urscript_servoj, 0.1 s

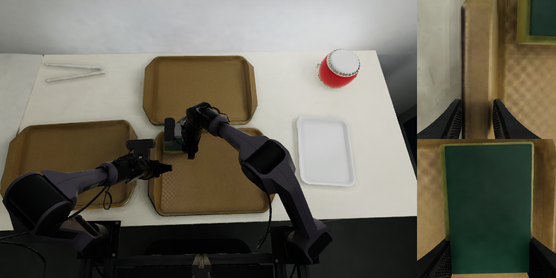R joints 35 134 -100 15 54 -59, 322 53 35, -4 22 -97, 100 7 -2, 56. L joints -39 92 -30 21 18 -60, 221 165 38, 26 -7 -96, 7 -99 10, 27. Camera -12 -13 942, 36 -1 -93, 3 -100 2
servoj([0.6059, 2.3375, -1.7419, 0.2701, 0.9491, -1.0327]) # right
rq_move(111) # right
servoj([-0.6882, 1.6112, -0.5262, 0.3582, 0.3152, -1.0414]) # left
rq_move(186) # left

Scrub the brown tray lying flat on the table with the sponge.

servoj([0.6100, 2.3376, -1.7538, 0.2659, 0.9407, -1.0323]) # right
rq_move(217) # right
rq_move(255) # left
